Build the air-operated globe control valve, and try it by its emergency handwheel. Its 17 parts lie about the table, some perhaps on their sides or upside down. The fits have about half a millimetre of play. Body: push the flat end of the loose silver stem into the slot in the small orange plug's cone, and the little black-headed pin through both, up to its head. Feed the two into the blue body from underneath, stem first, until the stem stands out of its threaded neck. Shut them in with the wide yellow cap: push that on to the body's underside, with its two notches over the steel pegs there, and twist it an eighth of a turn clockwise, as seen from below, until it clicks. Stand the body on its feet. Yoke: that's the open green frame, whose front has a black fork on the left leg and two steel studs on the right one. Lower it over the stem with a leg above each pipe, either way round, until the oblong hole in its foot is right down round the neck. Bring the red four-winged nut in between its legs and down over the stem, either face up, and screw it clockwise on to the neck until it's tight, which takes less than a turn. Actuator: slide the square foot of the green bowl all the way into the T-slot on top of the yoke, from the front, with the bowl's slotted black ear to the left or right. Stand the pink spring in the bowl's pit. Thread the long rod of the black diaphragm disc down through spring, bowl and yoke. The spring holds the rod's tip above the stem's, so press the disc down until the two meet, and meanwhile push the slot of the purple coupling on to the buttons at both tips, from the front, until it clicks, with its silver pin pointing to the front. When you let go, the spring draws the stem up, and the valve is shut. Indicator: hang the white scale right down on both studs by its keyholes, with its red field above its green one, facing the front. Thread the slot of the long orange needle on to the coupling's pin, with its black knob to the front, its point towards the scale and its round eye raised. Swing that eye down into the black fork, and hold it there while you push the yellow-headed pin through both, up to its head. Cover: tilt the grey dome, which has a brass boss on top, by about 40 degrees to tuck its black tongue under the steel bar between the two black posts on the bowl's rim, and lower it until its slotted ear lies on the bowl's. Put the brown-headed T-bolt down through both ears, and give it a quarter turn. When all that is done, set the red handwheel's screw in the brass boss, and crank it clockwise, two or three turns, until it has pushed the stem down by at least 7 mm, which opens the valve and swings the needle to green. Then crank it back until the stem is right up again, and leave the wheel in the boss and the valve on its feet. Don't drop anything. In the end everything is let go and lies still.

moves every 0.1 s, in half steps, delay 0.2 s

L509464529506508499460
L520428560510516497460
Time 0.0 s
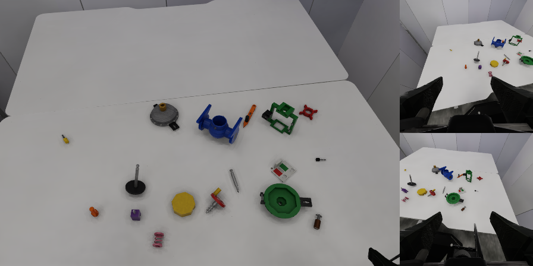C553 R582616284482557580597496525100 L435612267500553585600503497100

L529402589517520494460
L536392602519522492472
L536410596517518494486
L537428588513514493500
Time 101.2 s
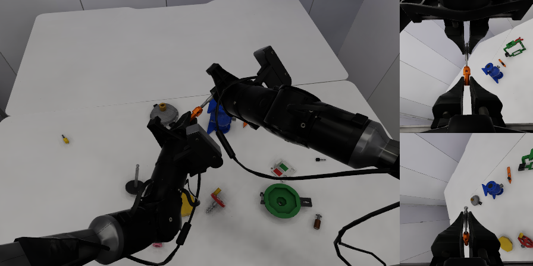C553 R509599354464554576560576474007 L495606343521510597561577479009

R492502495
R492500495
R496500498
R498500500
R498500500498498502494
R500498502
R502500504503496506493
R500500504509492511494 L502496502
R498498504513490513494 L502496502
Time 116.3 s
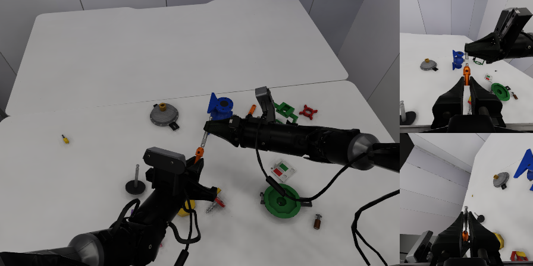C553 R504617345411523539536588530007 L499626329543535583590483461009

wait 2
R500498498
R498500496
R497502494
R497504494
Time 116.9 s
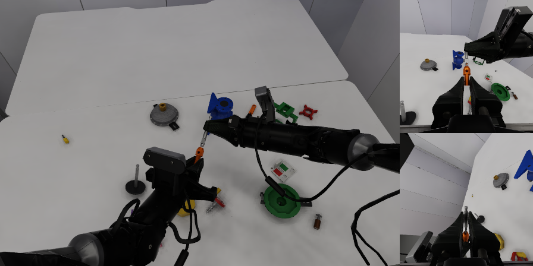C553 R504617345411523539536588530007 L499626329543535583590483461009

R499504494
R499504494
R499504492
R497504492
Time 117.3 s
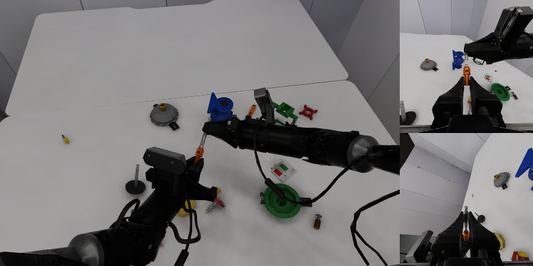C553 R503617344411523539536588531007 L499626329543535583590483461009

R499504494
hold
hold
hold
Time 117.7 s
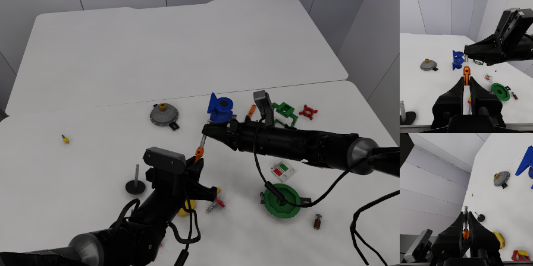C553 R503618344411523539536588530007 L499626329543535583590483461009

R499504494
R495506489
R495506489
R497506492
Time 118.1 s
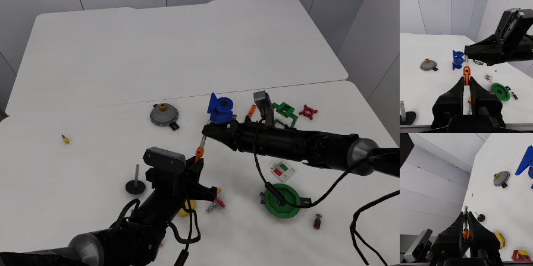C553 R503618343411523539536588530007 L499626329543535583590483461009

R499504494
R497504494
R497504494
R497504494
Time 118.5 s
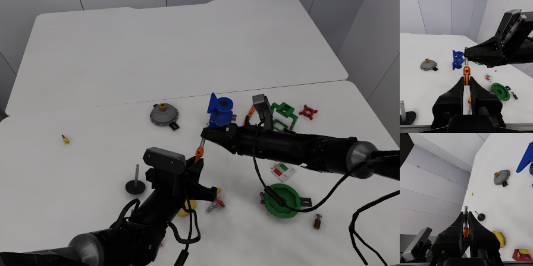C553 R503619342411523539536588530007 L499626329543535583590483461009

R497504492
R497504492
R497504492
R495506489
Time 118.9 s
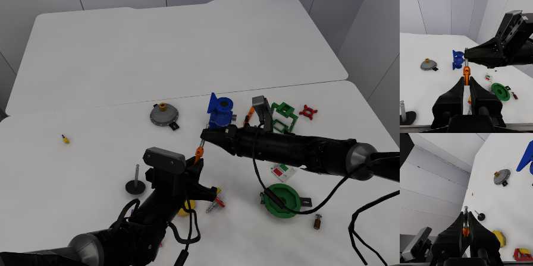C553 R502619341411523540536588530007 L499626329543535583590483461009

R495506489
R495506489
R495506489
R495506489
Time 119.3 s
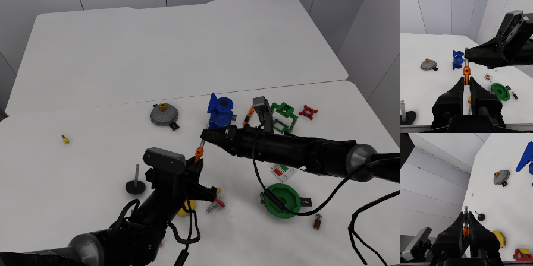C553 R503619341411523540536588530007 L499626329543535583590483461009

R495504491
R495504491
R497502492
R497502494 L500496502
R497502494 L500496502
R497500494 L500496502
R497500494 L500496502
R496500496 L500496502
R496500496 L500496502
R496500496 L500496502
R500500500 L500496502
L500496502
hold
L500496502
R500500500500500500531 L500496502
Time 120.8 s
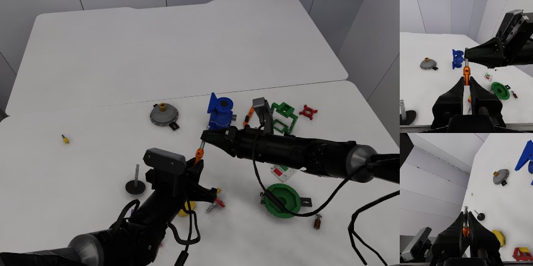C553 R503619341411523540537588530007 L499627329543536583590483461009

R500500500500500500531 L500496502
R502498504502500500522
R512494519502506502500 L500504498
R539490514502514502500 L500506498
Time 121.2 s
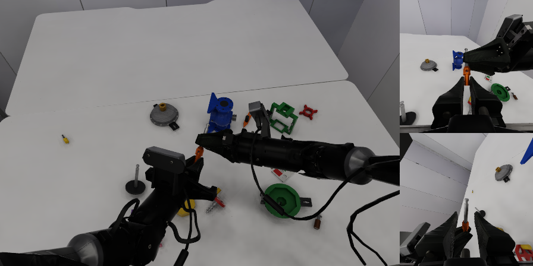C553 R501620338410524537536588531035 L499626329543534584590482461009

R566486507502520500500 L500506498
R569480531504528498500 L500506498
R560476563504534496500 L500506498
R552478580504536496500 L500506498
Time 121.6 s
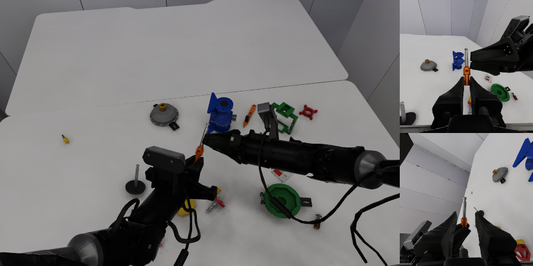C553 R507619338412524542538588530036 L499626329543534584590483461009

R555484588503540494500 L500504498
R559486591501540494500 L500504498
R556490582499538494500 L500504498
R562498579495538491500 L500504498
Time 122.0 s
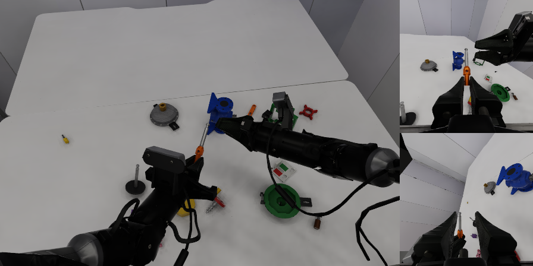C553 R513617348420525555544587524036 L499626329543534584590483461009

R566508577491538491500 L500504498
R561512569491534491500 L500504498
R566520565489536493500 L500504500
R572526566485538492500 L500504500
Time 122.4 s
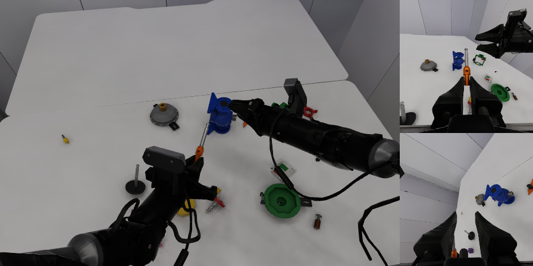C553 R523616360434529569551585513036 L499626329543534584590483461009

R564524557487534493500
R569530553483534492500
R575534552479536492500
R564530543481530494500
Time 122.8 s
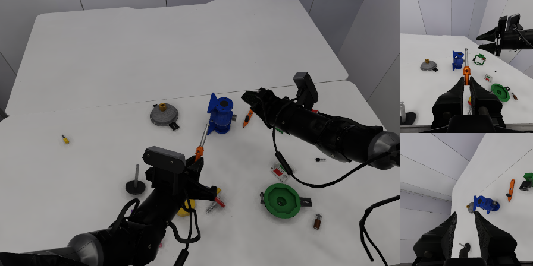C553 R530619367446535576555584500036 L499626329543534584590482461009

R568536537478532496500
R573542536474534495500
R559534528478528498500
R566538525476532498500
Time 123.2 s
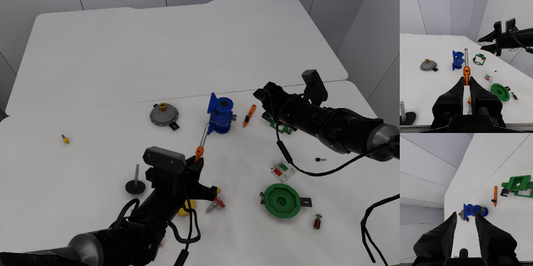C553 R541625374461546580556580481036 L499626329543535584590483461009

R574542524474534495500
R560534518478526496500
R567536515476530498500
R575538516474534497500
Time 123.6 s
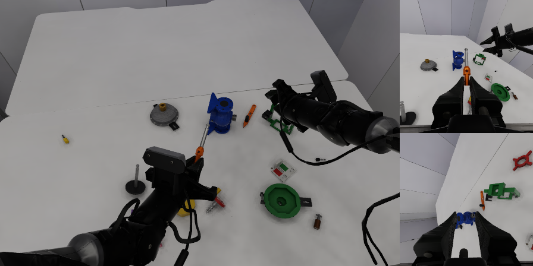C553 R550630377474556579554576464036 L499626329543535583590483461009

R587544513470540497500
R592548508468542497500
R591550499466542496500
R587550493466542498500
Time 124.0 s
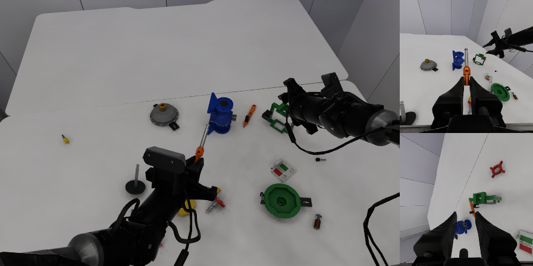C553 R559635379487565575548571447036 L499626329543535583590483461009

R580550484464542500500
R575550478462540502500
R566550469461538504500
R560550462459536506500
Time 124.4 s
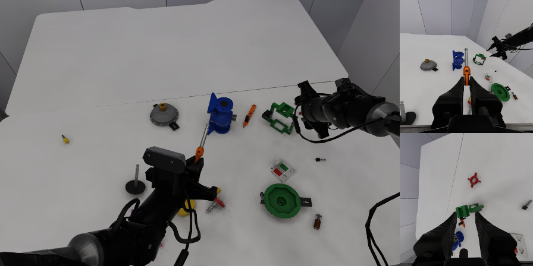C553 R571642378502577564535559428036 L499626329543535583590483461009

R551550457457532508500
R543548452457530510500
R532546447455528511500
R526544444454526513500
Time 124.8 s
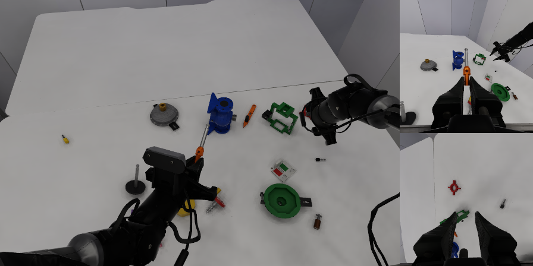C553 R579649373510588546519544412036 L499626329543535583590483461009

R516542443456522516500
R510538445458518516500
R507532454467514513500
R504526460471510511500
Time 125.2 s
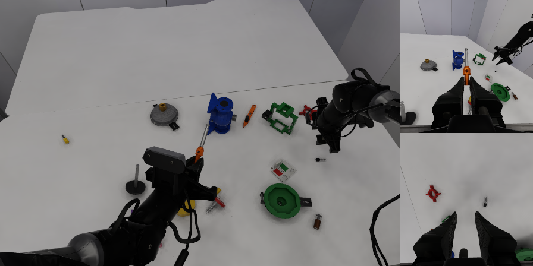C553 R583655366508597525504525403036 L499626329543535583590483461009

R501522468477508510500
R501520472479506508500
R501518474481506506500
R501516476483506506500
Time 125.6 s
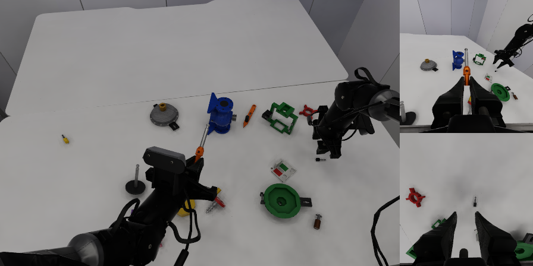C553 R583660360504599511498511401036 L499626329543535583590483461009

R501516476483506506500
R502514476483506506500
R502512480485504507500
R502508484489504505500
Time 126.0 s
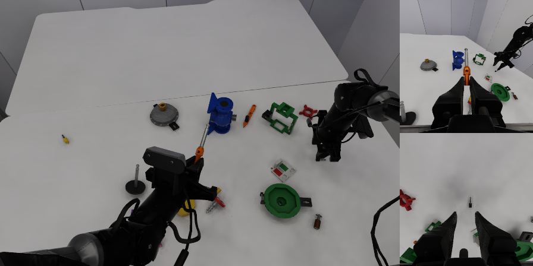C553 R583662358502600506497506400036 L499626329543535583590483461009

R501504488492502503500
R501502490492502503500
R501502490492502503500
R501502490492502503500
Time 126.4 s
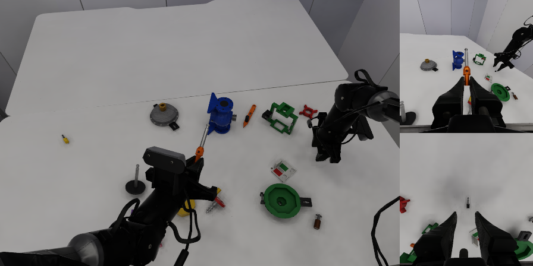C553 R583663357501600504496504400036 L499626329543535583590483461009

R501502490494502501500
R501500494
hold
hold
